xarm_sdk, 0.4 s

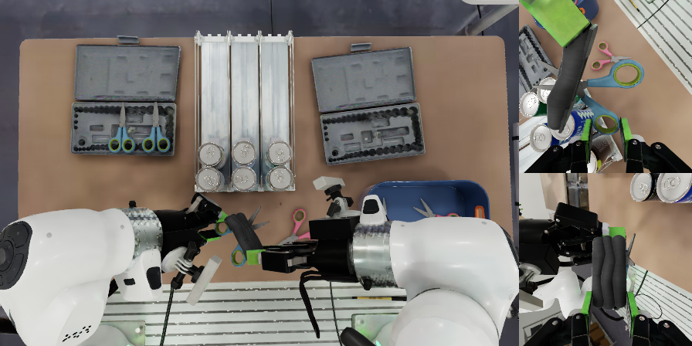R 331 -16 271, -9 82 -57, 0 -57 -82, 43. L 373 64 198, -1 -56 -83, -83 46 -31, 34. Camera 442 1 856, 5 -3 -100, -1 -100 3
right.set_servo_cartesian([331.1, -16.4, 270.7, -124.7, 3.0, 4.0])
right.set_gripper_position(432)
left.set_servo_cartesian([372.6, 63.8, 197.9, -159.6, -28.1, -128.9])
left.set_gripper_position(340)

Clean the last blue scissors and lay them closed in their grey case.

right.set_servo_cartesian([339.2, -25.3, 274.0, -124.8, 3.0, 4.0])
right.set_gripper_position(23)
left.set_servo_cartesian([372.6, 63.8, 197.9, -159.5, -28.1, -128.9])
left.set_gripper_position(4)
